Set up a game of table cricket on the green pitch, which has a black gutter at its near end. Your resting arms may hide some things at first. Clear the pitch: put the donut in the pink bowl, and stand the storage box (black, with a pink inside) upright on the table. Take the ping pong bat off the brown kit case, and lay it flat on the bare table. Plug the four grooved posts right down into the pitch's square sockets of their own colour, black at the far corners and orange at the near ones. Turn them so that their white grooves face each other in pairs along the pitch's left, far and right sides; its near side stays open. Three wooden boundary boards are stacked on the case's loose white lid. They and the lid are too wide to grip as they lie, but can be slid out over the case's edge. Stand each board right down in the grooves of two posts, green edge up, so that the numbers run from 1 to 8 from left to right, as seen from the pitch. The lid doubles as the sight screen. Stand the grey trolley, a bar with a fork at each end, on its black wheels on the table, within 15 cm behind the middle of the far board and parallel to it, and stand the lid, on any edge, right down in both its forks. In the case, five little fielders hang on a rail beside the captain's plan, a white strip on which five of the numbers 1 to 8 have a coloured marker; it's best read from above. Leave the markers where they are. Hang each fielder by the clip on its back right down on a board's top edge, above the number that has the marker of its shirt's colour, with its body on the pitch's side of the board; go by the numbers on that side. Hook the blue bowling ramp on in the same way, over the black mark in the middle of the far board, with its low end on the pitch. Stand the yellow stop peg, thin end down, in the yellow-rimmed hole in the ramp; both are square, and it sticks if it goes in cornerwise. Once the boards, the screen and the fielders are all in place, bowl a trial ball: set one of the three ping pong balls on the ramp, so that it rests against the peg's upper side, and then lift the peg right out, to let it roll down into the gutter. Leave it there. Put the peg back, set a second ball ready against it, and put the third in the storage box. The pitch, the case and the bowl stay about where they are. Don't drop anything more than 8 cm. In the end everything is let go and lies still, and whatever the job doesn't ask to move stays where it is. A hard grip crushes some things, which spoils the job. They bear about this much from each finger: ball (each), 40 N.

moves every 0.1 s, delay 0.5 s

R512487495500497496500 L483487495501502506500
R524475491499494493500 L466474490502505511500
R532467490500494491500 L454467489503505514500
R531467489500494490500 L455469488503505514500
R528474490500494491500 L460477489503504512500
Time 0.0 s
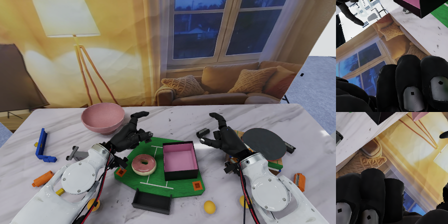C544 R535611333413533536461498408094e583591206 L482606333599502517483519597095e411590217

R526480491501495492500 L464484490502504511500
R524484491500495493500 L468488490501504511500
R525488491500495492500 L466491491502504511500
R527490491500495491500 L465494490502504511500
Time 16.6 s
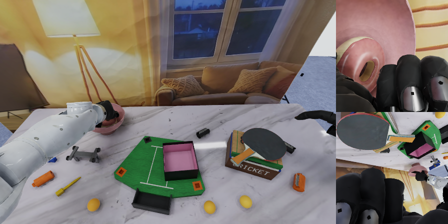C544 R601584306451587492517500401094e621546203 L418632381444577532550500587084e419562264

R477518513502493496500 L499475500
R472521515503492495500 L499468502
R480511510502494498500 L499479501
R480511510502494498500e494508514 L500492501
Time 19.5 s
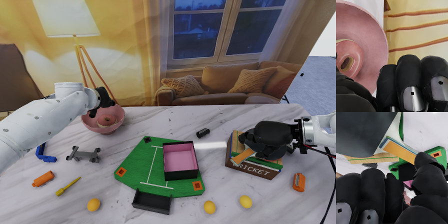C544 R572615321478597487548499412047e612561226 L418613381444576533550500586084e410558262

R501508500500499501500
R499508501
R498508501e500496505
R498507501e502493505
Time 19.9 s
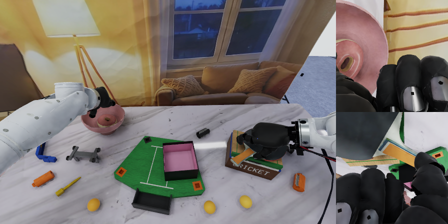C544 R572618322478597487548500412047e612561227 L418613381444576533550500586084e410558262

R501508500
R501507500
R499507501
R498508501499500501500
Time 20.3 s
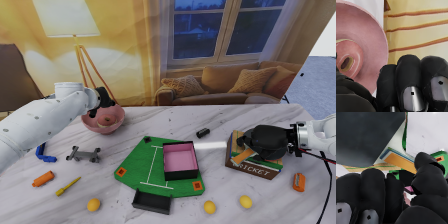C544 R571621322476596488549501413047e612560228 L418613381444576533550500586084e410558262

R498505500e500496505
Re502494503
R500500500
hold
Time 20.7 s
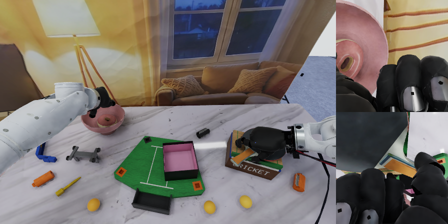C544 R572623322477597487549500413047e612559229 L418613381444576533550500586084e410558262

hold
hold
hold
R500500500500500500460
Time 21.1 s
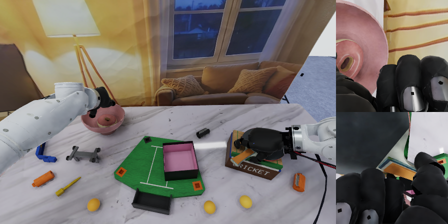C544 R571625323476596487549500413047e611559231 L418613381444576533550500586084e410558262

R500500500500500500460
R500501500500500500479
R500501499500500500479
R501501499500500500479
hold
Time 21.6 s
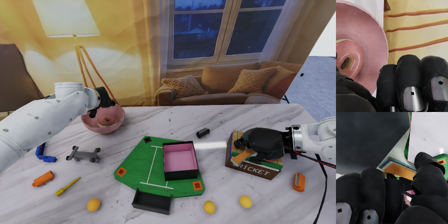C544 R571624323476596487549500413036e611559231 L418613381444576533550500586084e410558262

hold
hold
hold
R491486497500503500490
